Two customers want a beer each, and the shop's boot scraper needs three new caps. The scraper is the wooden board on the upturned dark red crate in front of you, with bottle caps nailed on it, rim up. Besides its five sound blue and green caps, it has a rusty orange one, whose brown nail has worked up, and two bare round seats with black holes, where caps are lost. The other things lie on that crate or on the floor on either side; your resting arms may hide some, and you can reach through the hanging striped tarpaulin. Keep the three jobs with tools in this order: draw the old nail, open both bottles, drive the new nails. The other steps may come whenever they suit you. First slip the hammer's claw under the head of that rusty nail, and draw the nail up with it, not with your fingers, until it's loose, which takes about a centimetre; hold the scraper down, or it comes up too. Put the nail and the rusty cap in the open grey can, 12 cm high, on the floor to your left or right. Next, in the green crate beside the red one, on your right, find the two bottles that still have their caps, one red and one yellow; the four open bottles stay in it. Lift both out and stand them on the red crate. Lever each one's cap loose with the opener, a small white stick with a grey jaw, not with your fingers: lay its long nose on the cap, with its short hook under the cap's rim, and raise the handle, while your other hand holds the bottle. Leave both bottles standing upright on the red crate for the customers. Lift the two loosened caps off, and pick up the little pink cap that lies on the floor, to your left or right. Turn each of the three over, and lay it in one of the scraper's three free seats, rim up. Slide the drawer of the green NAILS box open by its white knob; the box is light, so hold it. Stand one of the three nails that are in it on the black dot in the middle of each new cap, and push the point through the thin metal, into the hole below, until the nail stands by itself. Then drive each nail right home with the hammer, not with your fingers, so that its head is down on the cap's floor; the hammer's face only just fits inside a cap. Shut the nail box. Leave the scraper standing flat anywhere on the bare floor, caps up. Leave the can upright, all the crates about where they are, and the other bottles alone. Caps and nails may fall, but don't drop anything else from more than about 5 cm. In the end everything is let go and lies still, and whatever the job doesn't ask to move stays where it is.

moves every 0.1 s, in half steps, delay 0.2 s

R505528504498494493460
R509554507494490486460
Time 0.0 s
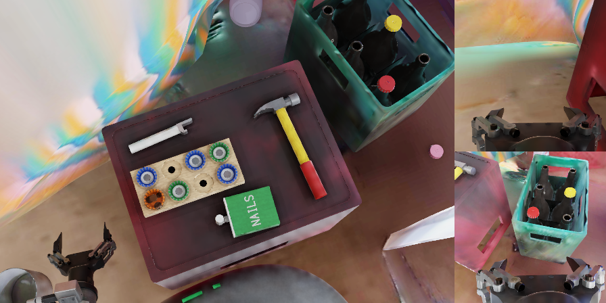C575 R613749335455581537566502575097e631700220 L418815295484558580597496522097e447734153

R515588513489484478464e530446540
R519608516487478472482e537434560
R523622508482476468493
R522622512484476469500
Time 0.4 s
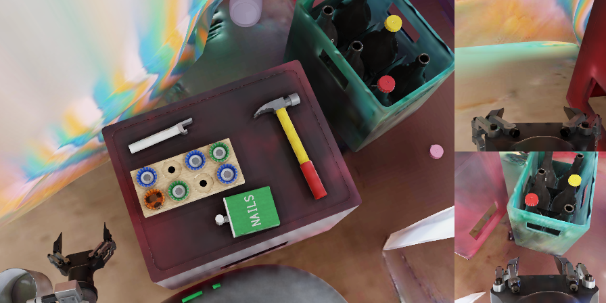C575 R616765338464589529557497582053e634694227 L418815295484558580597496522097e447734153

R522622512484476469500
R525622509484476469500
R527624508484476469500
R530626504482476468500
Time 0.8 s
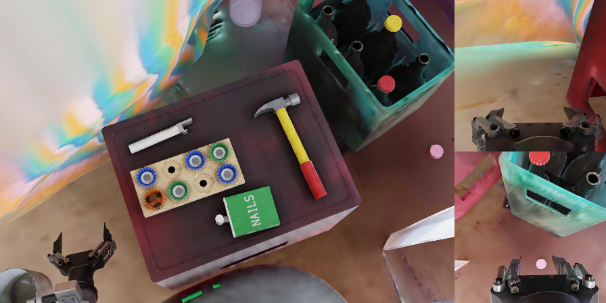C575 R620789342481597515542494591051e636689244 L418815295484558580597496522097e447734153

R529626502482476468500
R521630498481478470500
R509614496484484477500
R502592499488488484500
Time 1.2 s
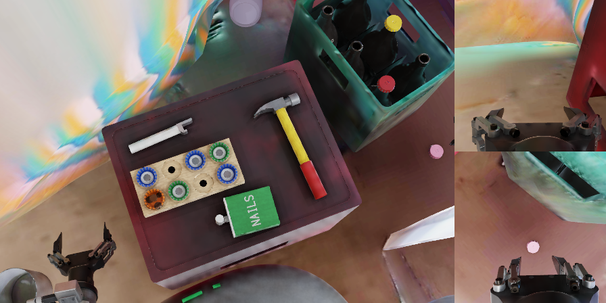C575 R627813345504600504524496597051e629696260 L418815295484558580597496522097e447734153

R502562499493492490500
R501544498494494492500
R500522500497496495500
R498508501
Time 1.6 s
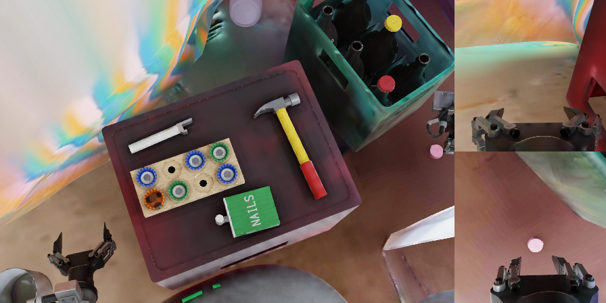C575 R628826345513599498517500599051e620706267 L418815295484558580597496522097e447734153

hold
hold
hold
hold
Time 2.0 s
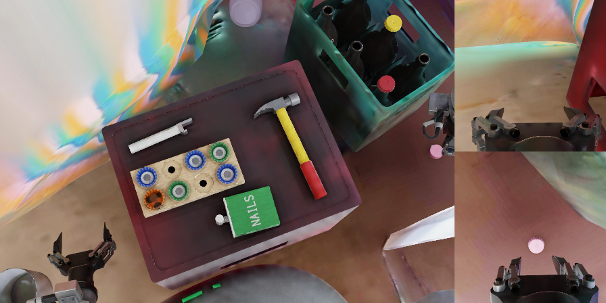C575 R628827345514599498516500599051e619706270 L418815295484558580597496522097e447734153

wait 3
Re511476513
Re517452530
R514498496e518438538
R519498491e513438541
R520498487497498495500e507440541
R521500485497498495500e500442544
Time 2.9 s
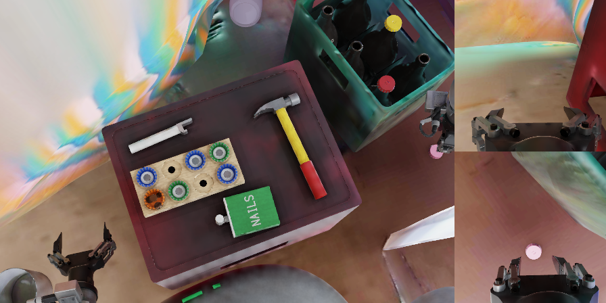C575 R625828347511599499517499599051e620697276 L418815295484558580597496522097e447734153

R518500486497498495500e493444546
R517502484495498495500e488454542
R517502482495498496500
R513502485
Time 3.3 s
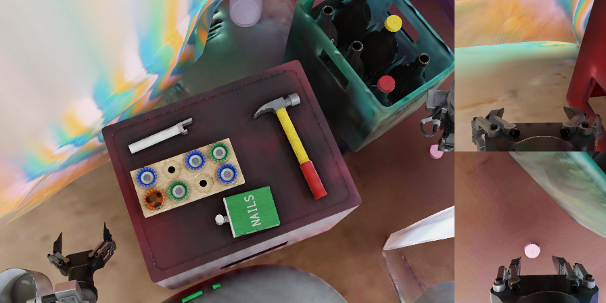C575 R626827347512599499517499599051e620688284 L418815295484558580597496522097e447734153

R506502493
hold
hold
hold
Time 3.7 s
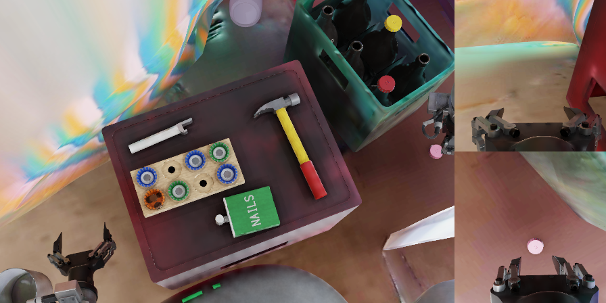C575 R628828346513599498516500599051e618687286 L418815295484558580597496522097e447734153

hold
R502516499
R502532499
R503556497
R502570499
R505562497
R504550499
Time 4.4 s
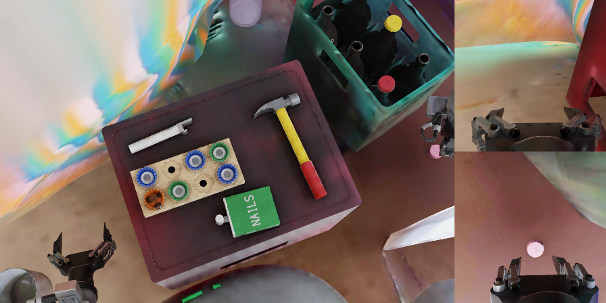C575 R629837346513599498516500599051e614693288 L418815295484558580597496522097e447734153

R504534501
R502524501
R500514500
R501510498
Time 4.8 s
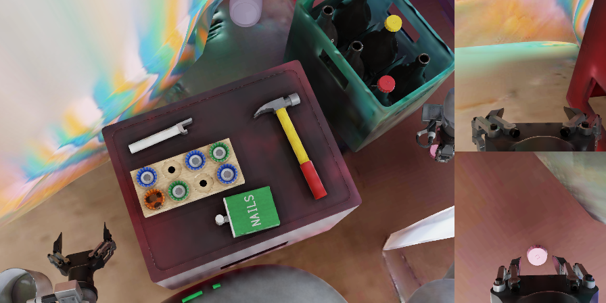C575 R630844345513599497516500599051e608700289 L418815295484558580597496522097e447734153

R498506499
R498504499
hold
hold
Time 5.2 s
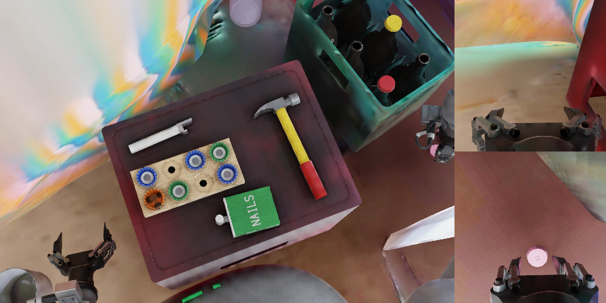C575 R630846345513599497516500599051e606702289 L418815295484558580597496522097e447734153

hold
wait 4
R500500500500500500460 L500500500500500500460
R500500500500500500460 L500500500500500500460
R500500500500500500460 L500500500500500500464
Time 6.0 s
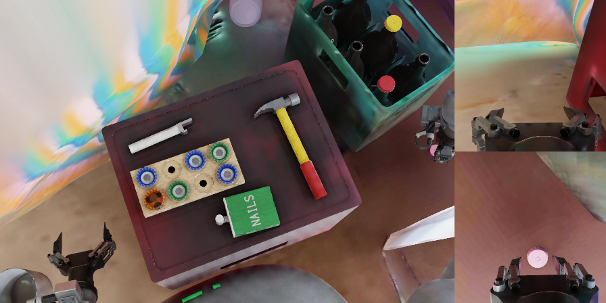C575 R630846345513599498516500599041e606702289 L418815295484558580597496522087e447734153

R500500500500500500468 L500500500500500500484
R500500500500500500468 L500500500500500500494
R500500500500500500468
hold
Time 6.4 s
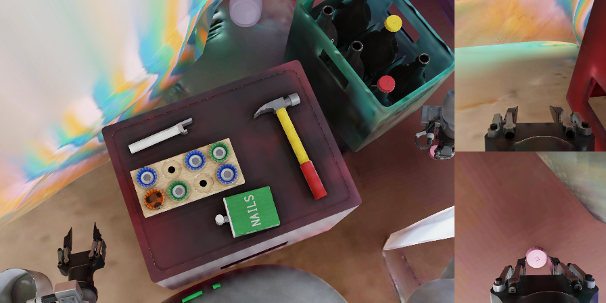C575 R630846345513599498516500599034e607701289 L418815295484558580597496522051e447734153

hold
R500478500 L511474499501502490500
R500458500 L521446500501506482500
R499424502 L529404502504510472500
R501404498 L537380502506512462500e456472465
R485392494500498506490 L539368503510512463500e452468464
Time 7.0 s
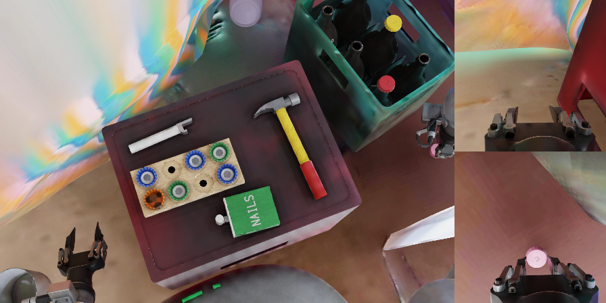C575 R629838345513599497517500599034e613694287 L423807294496560580597482518051e445732150

R473388486499496512490 L542370499514514464500
R453386476497496520490 L544372498518516464500
R435386473497496526490 L536376498520516466500
R423388470496496528490 L538378498521516469500e454470479
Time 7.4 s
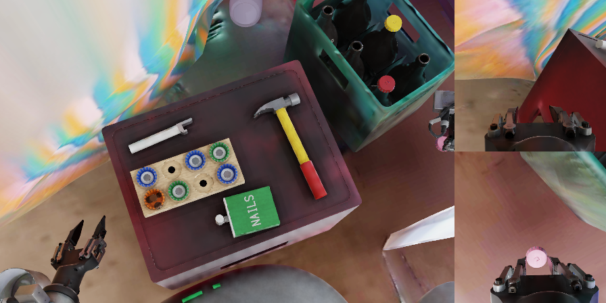C575 R623817343505600496515503599034e625678281 L433780294521549584588454506051e437726144

R419390469496496528490 L540378499521518469500e443468482
R415394468498498531490 L546382498514520471500
R414396468498500531490 L547384503508520473500
R414400468500502529490 L556382509497520472500e437490524
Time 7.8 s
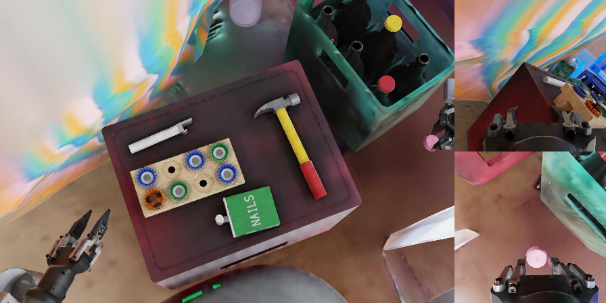C575 R606795336484598493512509599034e633666271 L442756293542531586574434488051e427721142

R407402468500502529490 L558384514489520474500e385464532
R406406463500502531490 L577394513485522473500
R403408467502502532490 L589404510481520472500
R402414464503502532490 L598414507485516471500e425478552
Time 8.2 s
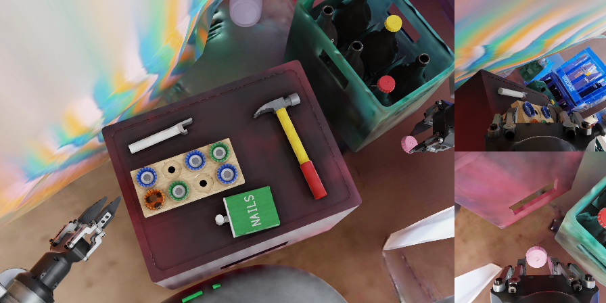C575 R586776330462592493511512599034e637658262 L454733296559525577555418485051e413718147

R396416465503502534490 L603416504492512469500e456496548
R396420465504500537490 L590434498495510472500
R395422467506498539490 L573448498500508479500
R395424467505494541490 L549464501500504484500e479494523
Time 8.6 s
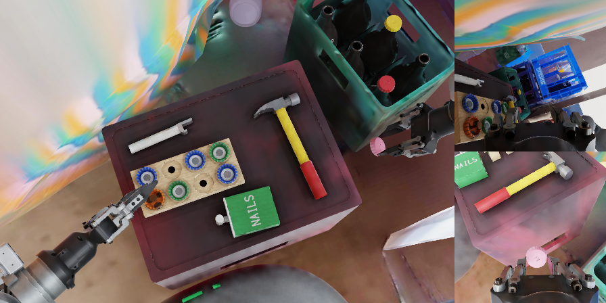C575 R564758324440580496510513599034e639653255 L473716297570517569534407488051e401715156

R393426468507490543490 L535474500501502488500e464476519
R390428471509488548490 L518492497
R388430471509486550490 L509496496
R384434468507484550490 Le461466512
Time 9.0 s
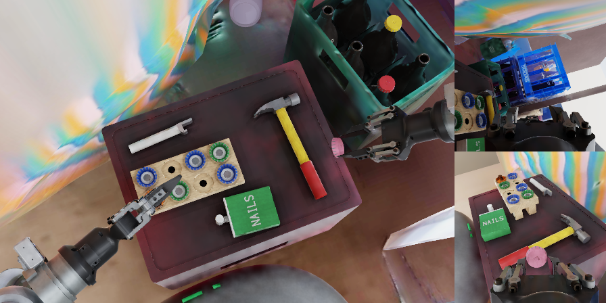C575 R542741318417556496500508600034e639653254 L480711297572510568526404487051e397713160

R382434469509484550490 Le453456514
R381438465510486546490 L503502497
R380442460509488544490
R377442457507492541490 Le478478511
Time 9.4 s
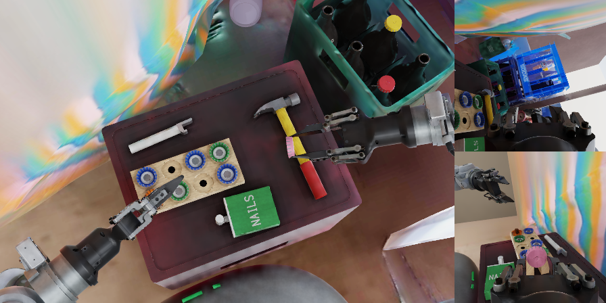C575 R519727314403523490490498599034e637658262 L480711297572510568526404487051e391708162

R377446455508494538490 Le474472511
R396454454508494529490
R415464462506496524490
R443474474503498518490
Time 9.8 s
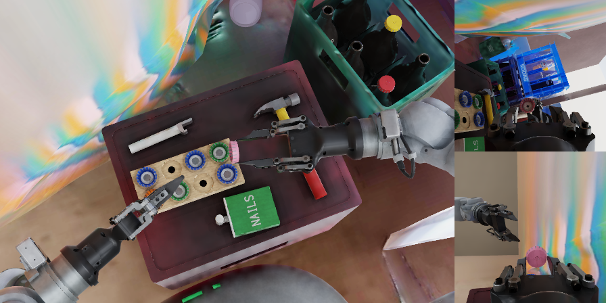C575 R495715307401498488489487599034e633665272 L480711297572510568526404487051e388705163

R461484477503498511490 Le483482508
R481492486 Le483482508
R493498490
R497500495
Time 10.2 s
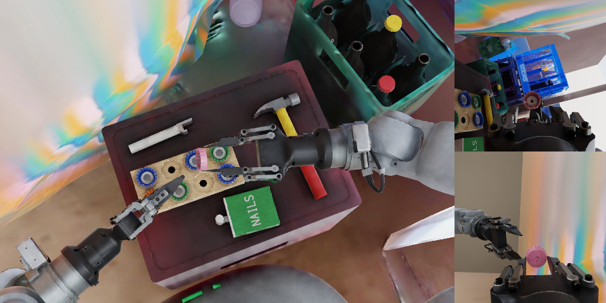C575 R487712304401489488490484598034e629670277 L480711297572510568526404487051e387704163

R499500496
R499500496
R499500496
R499500496
R499500496
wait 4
L516502519499498502500
L530502540499496502500
L533500538
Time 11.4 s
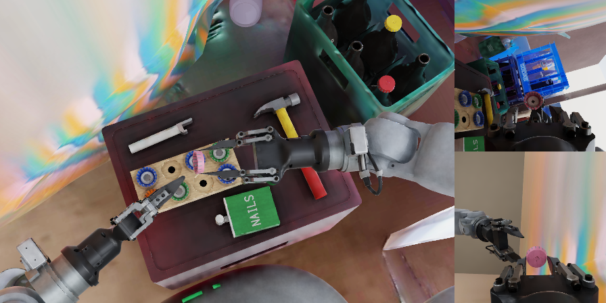C575 R487711304401489488489484598034e629670278 L481711299572511569526404487051e388706165

L527506530
L512508516
L503504505
L497504503
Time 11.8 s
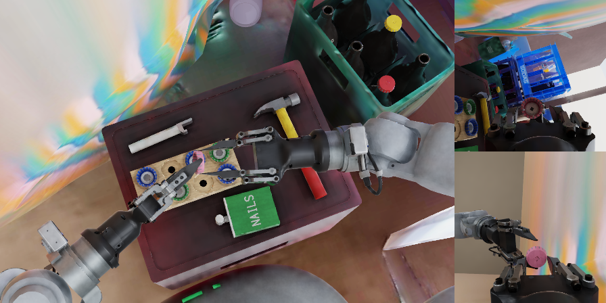C575 R487711303401489488489484598034e629670278 L487711304571510569526404487051e392714171

L497504503
L498504501
L498506501
L498506501
L498506501
L498506501
L498506501
L498504499
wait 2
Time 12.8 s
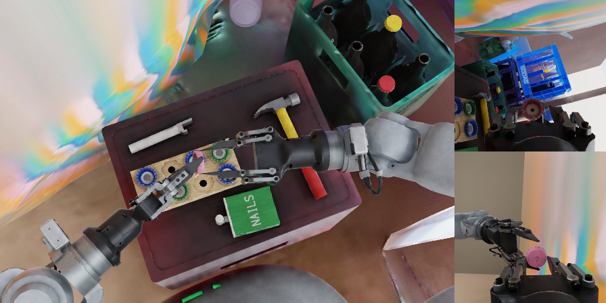C575 R487711303401489488489484598034e629670278 L487711305571510569526404487051e392714172

L500500500500500500460
L500500500500500500460
L500500500500500500461
L500498500502500501466
L500498500502500501466
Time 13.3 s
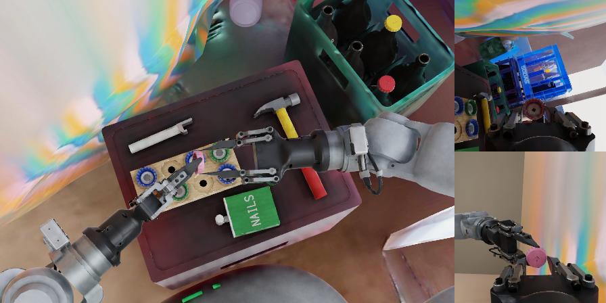C575 R487711303401489488489484598034e629670278 L487711305571511569527404488035e392714172

L500498500501500498466
hold
hold
hold
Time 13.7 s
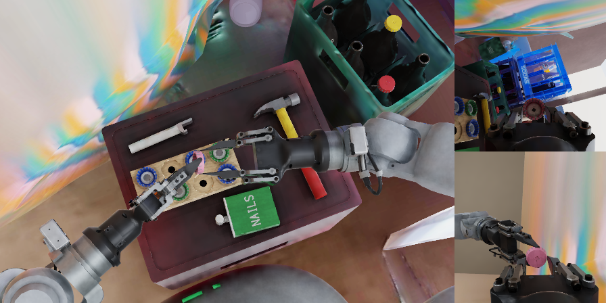C575 R487711303401489488489484598034e629670278 L487712305571510570527404487035e392714172

hold
R500500500500500500518
R500500500500500500518
R500500500500500500515
R500500500500500500505
hold
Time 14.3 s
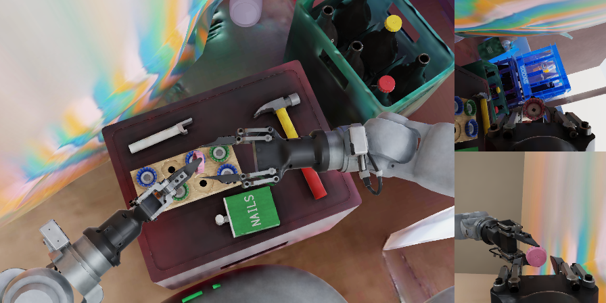C575 R487711303401489488489484598049e629670278 L487711305571510569526404487035e392714171

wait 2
R520502503 L485498486
R538504506 L473498472499500502490
R558522522491516487500 L480514476505512528490
R570538532482530474500 L492526485507524550490
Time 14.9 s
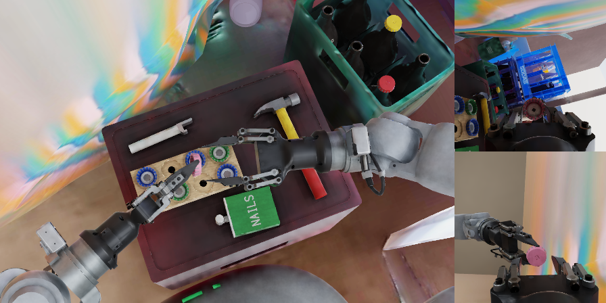C575 R490711303402489486488484598050e631668274 L484711302571510570526404487035e389711172

R564542530476538468500 L498530499509528558490e451462571
R550542530474542466500 L506534508509528558490e459472588
R543540524474540466500 L507536510509528558490
R541538524474540466500 L509534511509526557490
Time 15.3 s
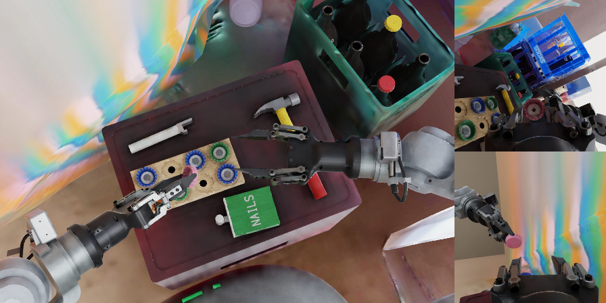C575 R502721311401511513513499599050e637658263 L484718300574537556558422475035e381703181

R541536526474542466500 L511532511509526557490e450410621
R539532523476540466500 L510536507509528558490e448368633
R539532523476540466500 L504542507508528560490
R536532527476540468500 L505542505508530560490
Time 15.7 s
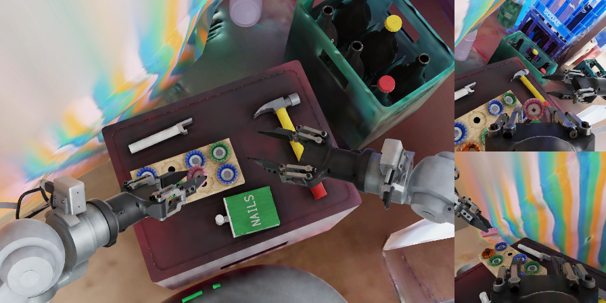C575 R511732317416541536544511589050e639651253 L486725302563562546577453457035e376689205

R532530526478538469500 L507546506506530560490e516352644
R530530525478538467500 L502552507506528560490
R527530524476538468500 L500552508507518543490
R522530525478536469500 L498552506503510526490e535454562
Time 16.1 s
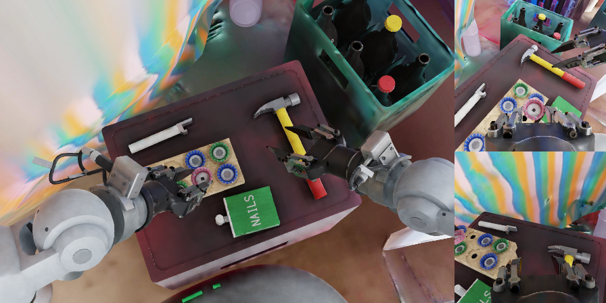C575 R522742324445568549573511567050e639653255 L488734304541582539578490439035e376665231

R514524525482528474500 L496542501501504511490e520464533
R507520521485522479500 L495528503
R507514519490516485500 L494516500
R500508515494510492500 L498506499e509462511
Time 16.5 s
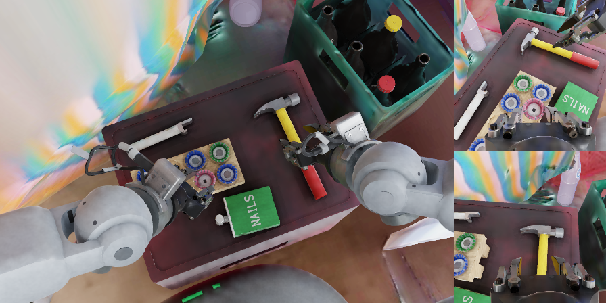C575 R529748328473585546589503546050e635662268 L488742304534586539576500435035e381654242

R499502510499506498500 Le509462511
R498498506 L496500501
R499498504
hold
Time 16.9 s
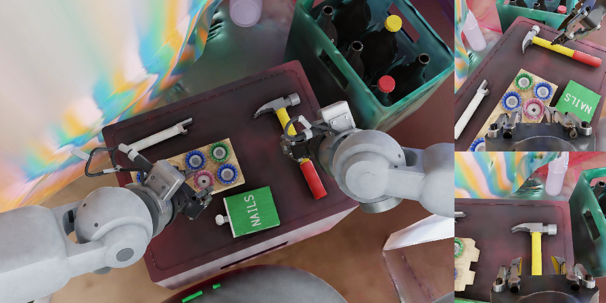C575 R529750329478587545591501542050e631666275 L488743304534586539576500435035e382650243

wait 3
R495526519501502498486 L498514501498500501490
R488556534501504496486 L497528503
R488562528499502498491 L497528503e516476519
R489548516 L499520502e517460519
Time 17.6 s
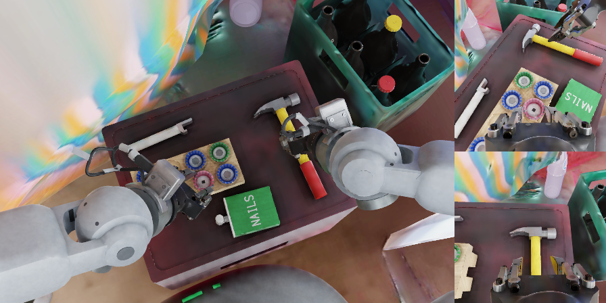C575 R528754333480586547591499541039e630667277 L488745305533586539576500435035e383649244

R496524507 L495512503
R498512499 L496510501
R500504500 L498506499e515470513
L498506499e520458516
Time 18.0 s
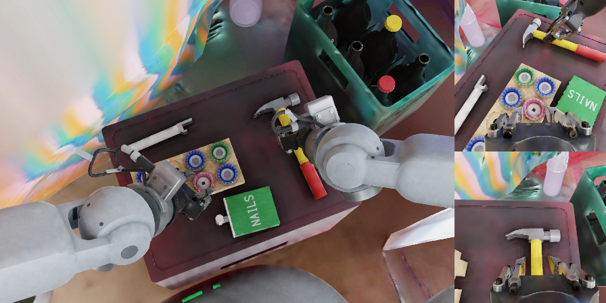C575 R527759336480586546591499541038e627671281 L488747305533586538576500435035e385645247

L496506499
L498506499
L498506499
L498506499
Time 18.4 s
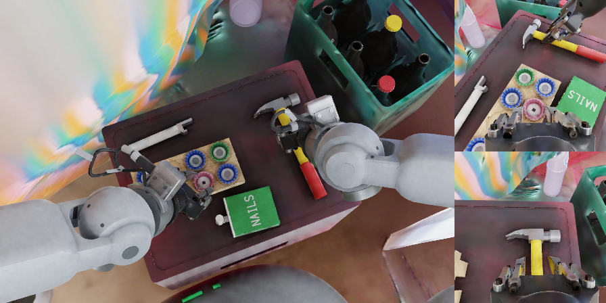C575 R526760336480586546591499541038e627671281 L488747305534586539576500435035e387641248

L496506499
L496506499
L498506499
L498506499
L496506499
L497506497
L498506499
L496506499
L497506497
R501500498500500500463 L498506499498500501514
R501500498500500500463 L496506499498500501508
R500500500500500500475 L498506499499500502505
R500500500500500500484
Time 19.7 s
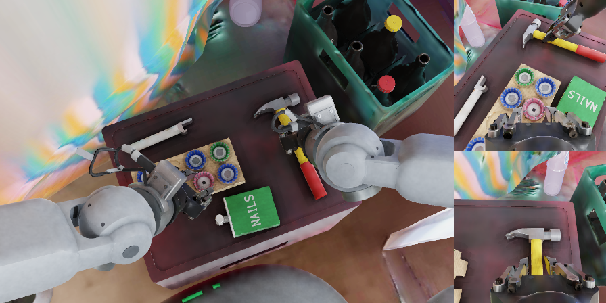C575 R527760336480587546591499541018e627671281 L488748305533586538576500435043e387641248

R500498500500500500484
R500498500500500500484
R500462500 L501482498
R500424500 L499464498
R493398509 L492454508501526498500
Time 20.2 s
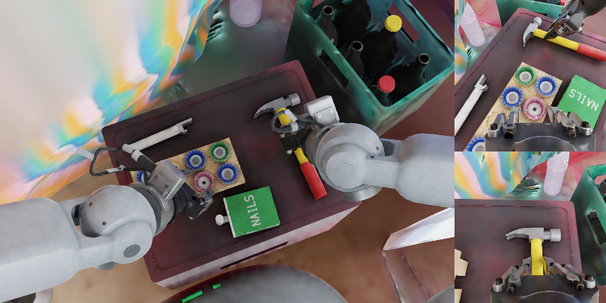C575 R527759334481588544591499541018e627670281 L487748305532587537576500435043e387639247

R493394510 L482458514501548498500e492440460
R496434507 L463476527502552501500e503438474
R496472507 L462492525502556501500
R499494502 L462502525500554500500
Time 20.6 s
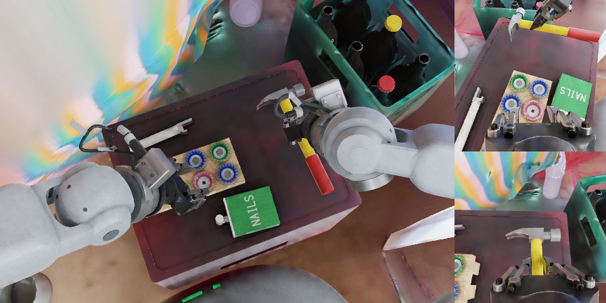C575 R527742335480587545591499541018e628667280 L486740305544586526553499415043e387632244

R498494501 L463502527500554500500
R498494501 L463502529502556501500
R498494501 L463502529502556501500
R498494501 L463504527502554501500
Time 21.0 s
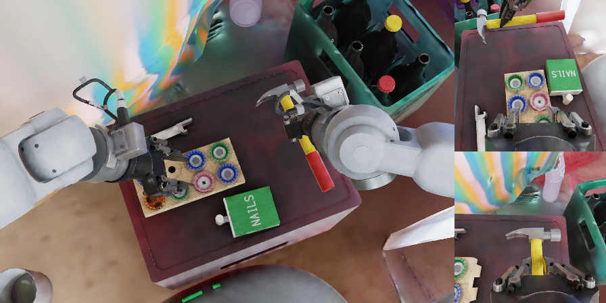C575 R527742335480587545591499541018e629666279 L480740308552586505511499401043e390629246

R498494501 L465504528502554499500
R498494501 L470502525501546498500
R499496502 L475502524502536501500
L484500520502524501500e513524522
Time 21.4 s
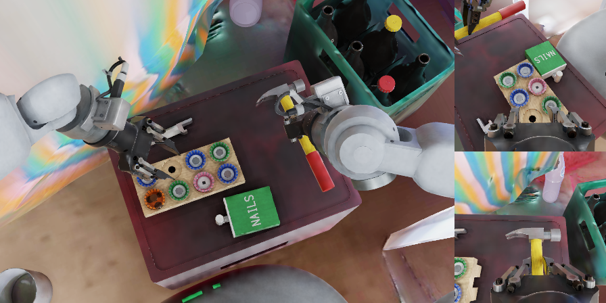C575 R527742335480587545591499541018e629666279 L474741311550585484471499404043e396631254

Re499488504 L490500514500516500500e506522514
Re499488504 L496498507500508500500
R503504497 L498498506
R501504496
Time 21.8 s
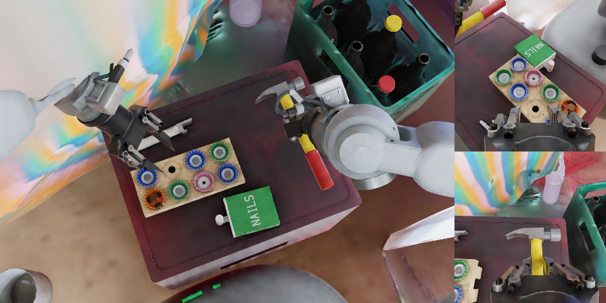C575 R526741336480587546591499541018e628665280 L472741313548585477458499409043e399634259

hold
hold
hold
L502512501500500500460
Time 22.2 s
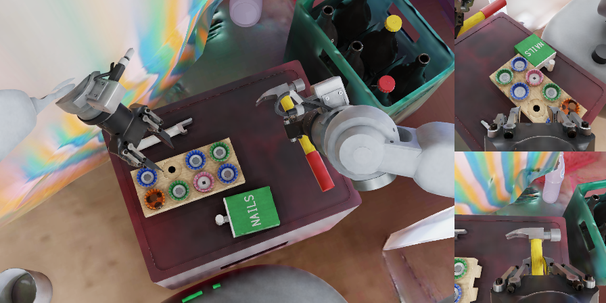C575 R527742335480587546591499541018e628665280 L472741313547585477458499409043e400635259

L502524501498498499460
L500532500498498499470
L495534503500500500490
L495528503
